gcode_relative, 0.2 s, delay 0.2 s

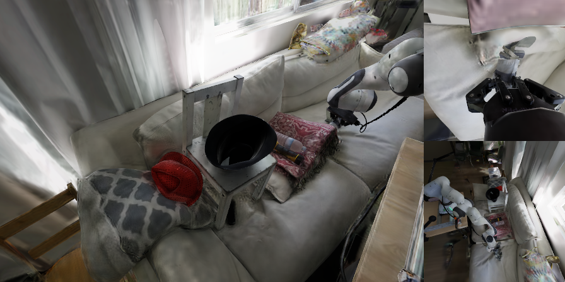R 410 -592 45, 12 -16 -98, 97 -17 15, 26. Camera 273 534 843, 53 -50 -69, -73 -68 -7

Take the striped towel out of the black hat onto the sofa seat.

G91 G1 X-2.6 Y0.7 Z-4.5 A0.2 B0.0 C0.2 S0.0
